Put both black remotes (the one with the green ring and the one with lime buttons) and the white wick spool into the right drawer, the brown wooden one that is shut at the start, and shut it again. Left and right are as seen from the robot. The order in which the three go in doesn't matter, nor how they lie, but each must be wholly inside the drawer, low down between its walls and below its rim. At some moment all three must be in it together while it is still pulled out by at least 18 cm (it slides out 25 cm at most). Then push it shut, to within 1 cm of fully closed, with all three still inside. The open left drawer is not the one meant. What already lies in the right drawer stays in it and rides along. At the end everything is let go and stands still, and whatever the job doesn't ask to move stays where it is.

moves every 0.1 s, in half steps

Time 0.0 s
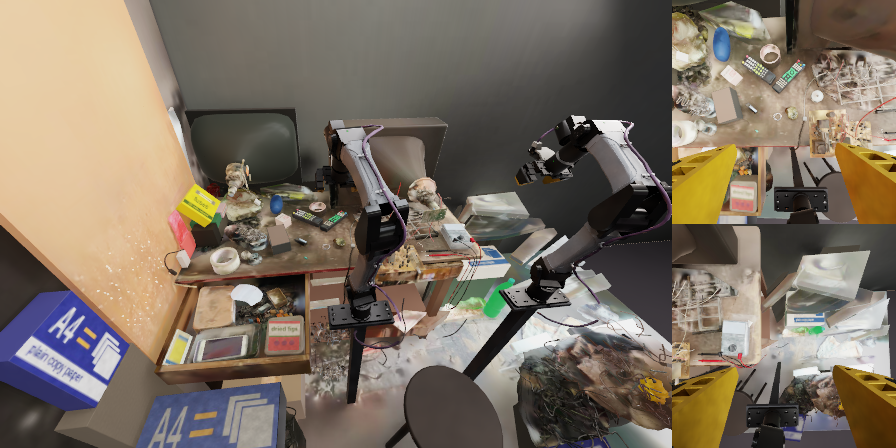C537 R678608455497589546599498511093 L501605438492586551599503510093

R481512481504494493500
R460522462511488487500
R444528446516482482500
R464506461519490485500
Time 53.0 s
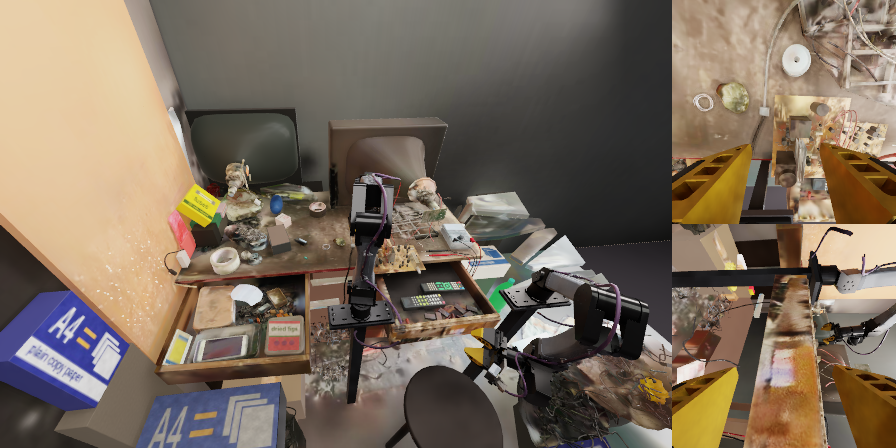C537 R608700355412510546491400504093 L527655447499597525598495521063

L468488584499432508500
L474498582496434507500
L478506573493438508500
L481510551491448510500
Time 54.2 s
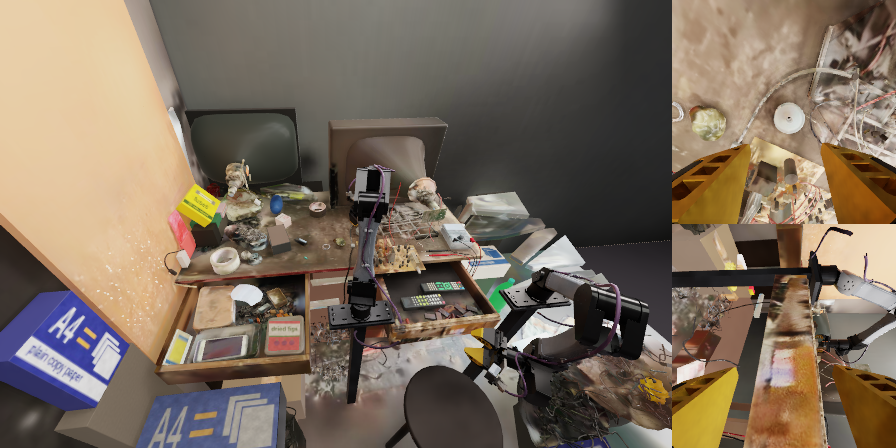C537 R608700355412510546491400504093 L529663468491598518581497559067

L499506515501492511500
L501506515499492510500
L501502515501494511500
L498498514501494511500
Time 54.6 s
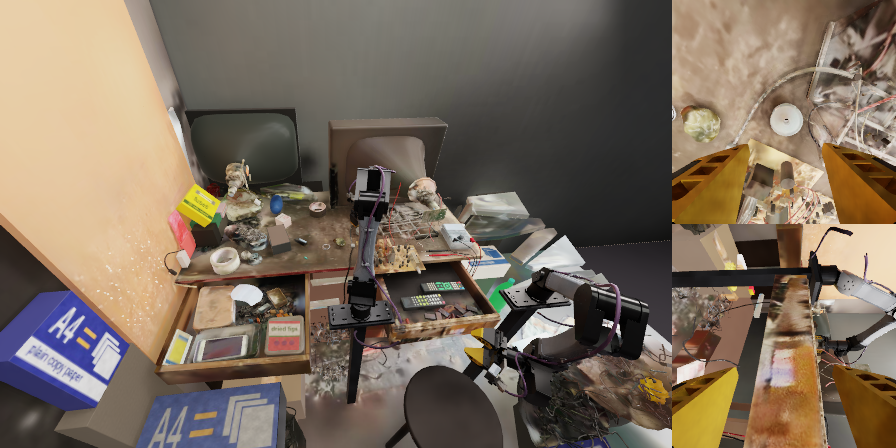C537 R608700355412510546491400504093 L530665469491598517580497560068

L495494509501494511500
L493494508501494511500
L493496508501494511500
L494496506501496511500
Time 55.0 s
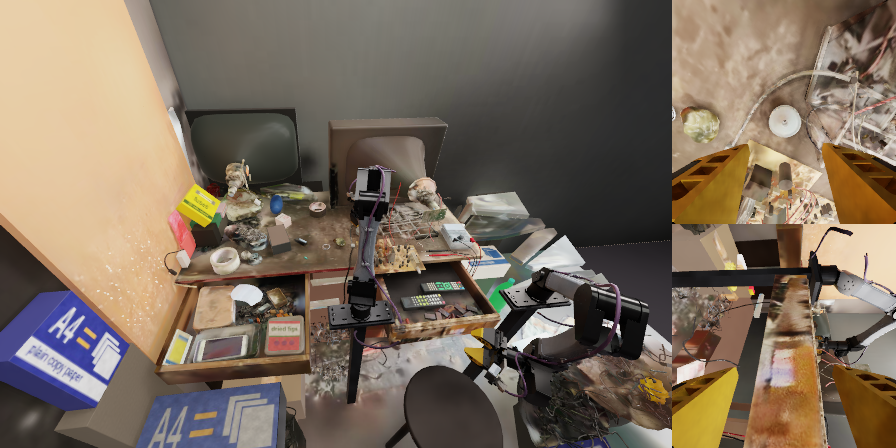C537 R608700355412510546491400504093 L530664470489598518580497560068

L494498504501496511500
L494498500499498508500
L494500498
L495500496
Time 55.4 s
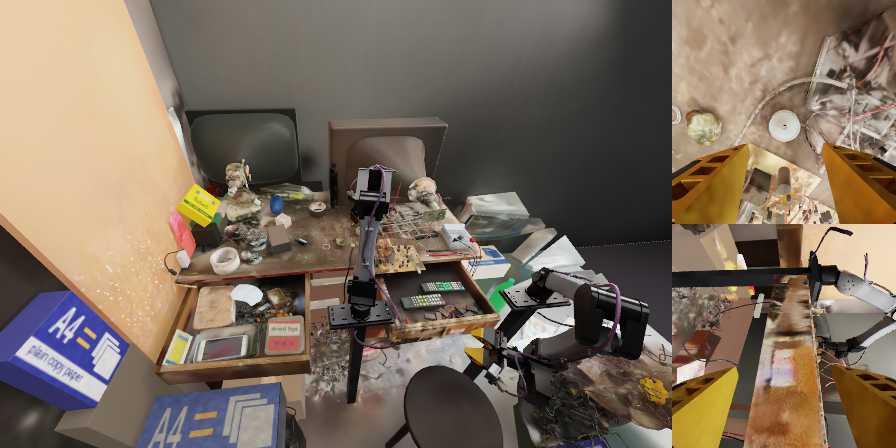C537 R608700355412510546491400504093 L529664472485597519579500561068

L497500495
L500502494
L500502494
L500502494
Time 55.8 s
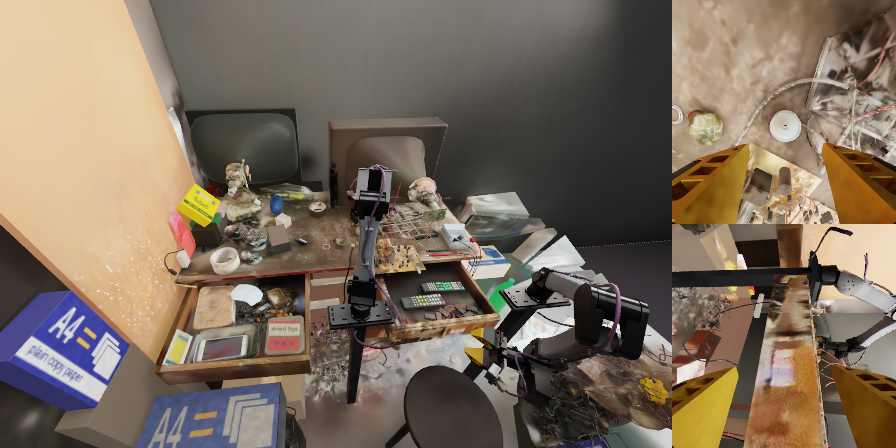C537 R608700355412510546491400504093 L529664471485597519579500561068

L502502494
hold
hold
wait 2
L502504501499514497500
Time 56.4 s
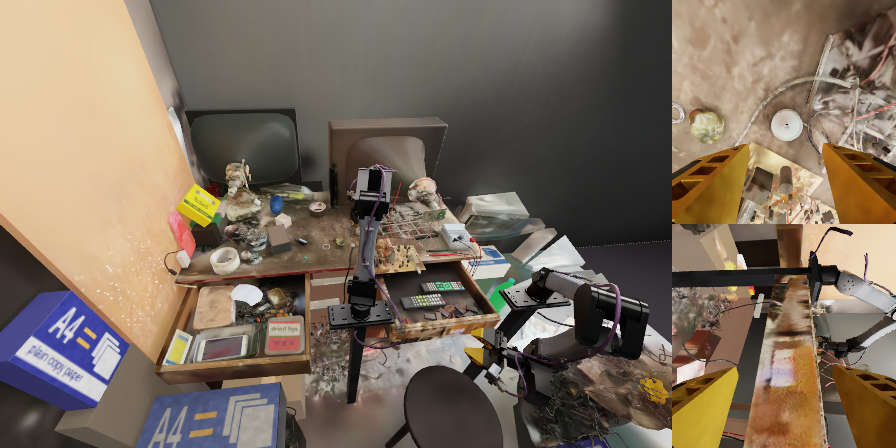C537 R608700355412510546491400504093 L529664471485597518579501561068

L502506501499530497500
L502508501497544497500
L501510503497552497500
L505510504499556496500
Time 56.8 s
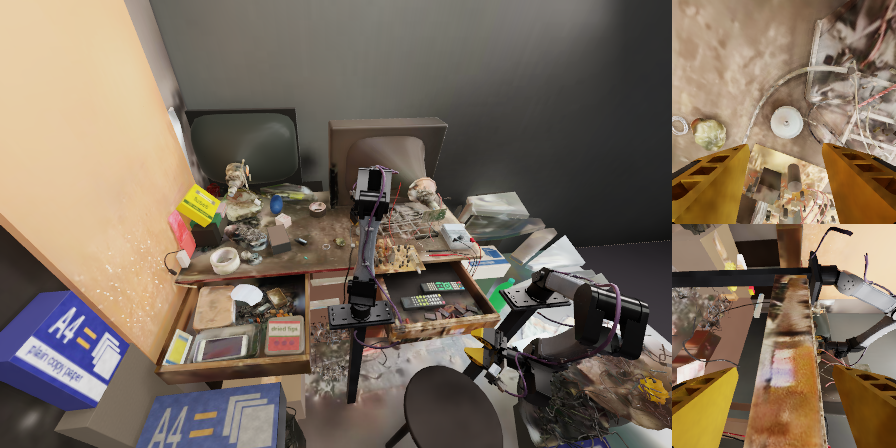C537 R608700355412510546491400504093 L530665470487598517589504546068

L503510505499558496500
L501506509502558494500
L503504511504560493500
L505504512504560493500
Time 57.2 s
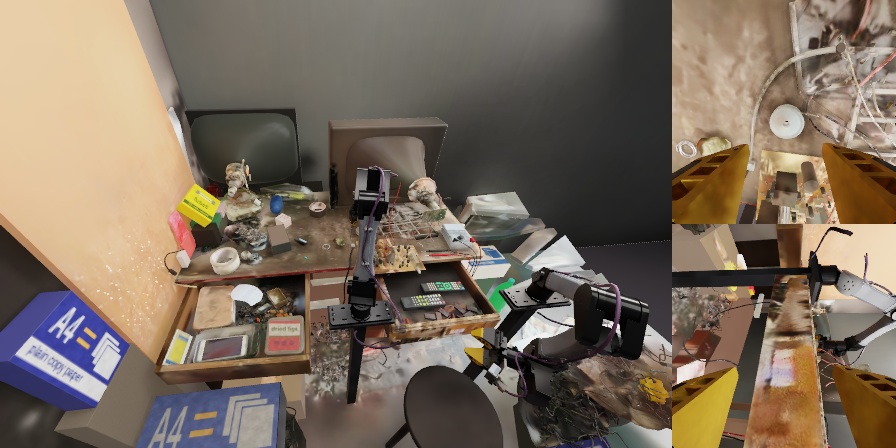C537 R608700355412510546491400504093 L529667470492598516598505522068

L505504512505560491500
L506502513505560491500
L505504512505560491500
L505508510505560491495
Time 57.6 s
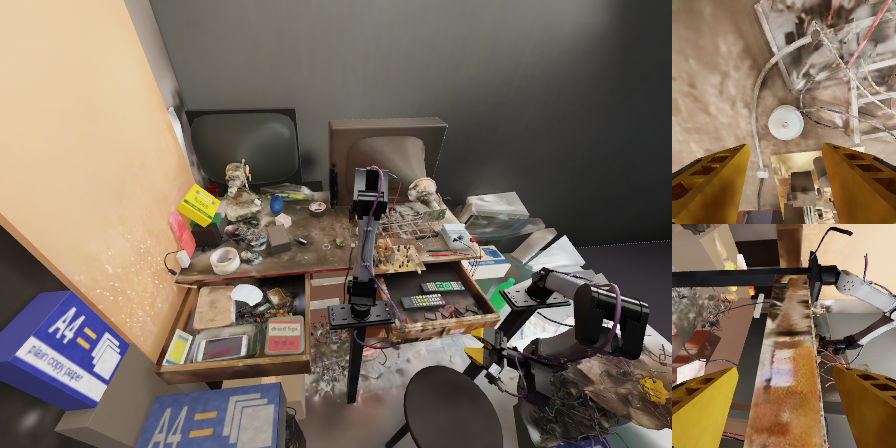C537 R608700355412510546491400504093 L529667470497599516600504495067

L507510511504560493495
L507516511502560492500
L507520511502560492500
L505536510503550490500
